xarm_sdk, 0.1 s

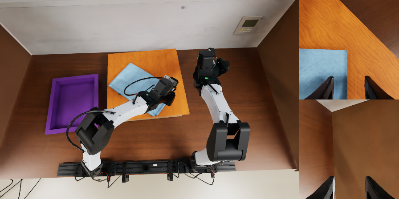R 426 -390 278, 51 -80 -31, -10 -41 91, 34. L 357 -143 133, 49 -50 -71, -61 -78 14, 35. Camera -33 -29 918, 42 0 -91, -3 -100 -1
right.set_servo_cartesian([425.6, -390.4, 278.1, 108.9, -16.7, 26.7])
right.set_gripper_position(308)
left.set_servo_cartesian([356.9, -142.9, 133.2, 169.1, -43.7, -30.2])
left.set_gripper_position(312)

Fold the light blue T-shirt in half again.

right.set_servo_cartesian([425.5, -390.2, 277.9, 108.9, -16.7, 26.7])
right.set_gripper_position(314)
left.set_servo_cartesian([358.9, -141.1, 124.6, 169.2, -43.4, -30.4])
left.set_gripper_position(321)
